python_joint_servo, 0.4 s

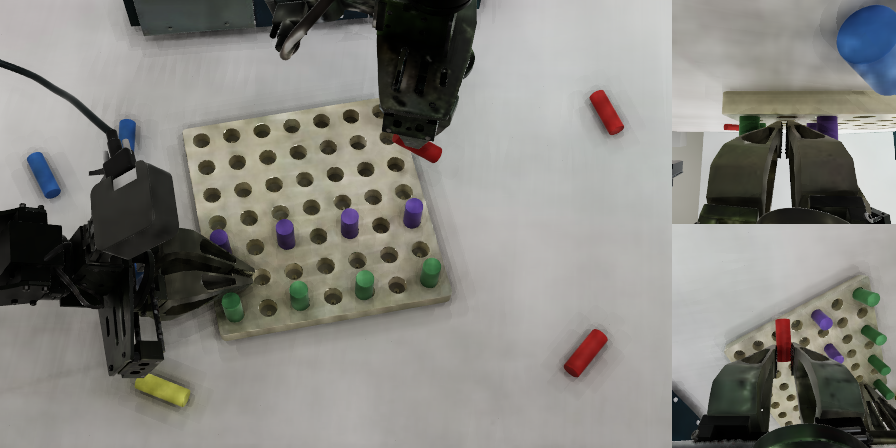R joints 28 32 1 7 62 -52, 369 -54 76, -14 5 -99, -96 23 15, 11. L joints -8 35 53 72 -56 -3, 264 83 28, 16 -81 -56, 98 19 0, 2. Camera -1 5 702, 42 0 -91, 0 -100 0
right.servo_j([0.491, 0.560, 0.021, 0.122, 1.076, -0.911])
right.gripper.move(0.011)
left.servo_j([-0.136, 0.615, 0.923, 1.263, -0.978, -0.054])
left.gripper.move(0.002)

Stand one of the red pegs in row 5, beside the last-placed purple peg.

right.servo_j([0.477, 0.512, 0.129, 0.492, 0.918, -1.274])
right.gripper.move(0.000)
left.servo_j([-0.138, 0.628, 0.921, 1.261, -0.956, -0.055])
left.gripper.move(0.001)
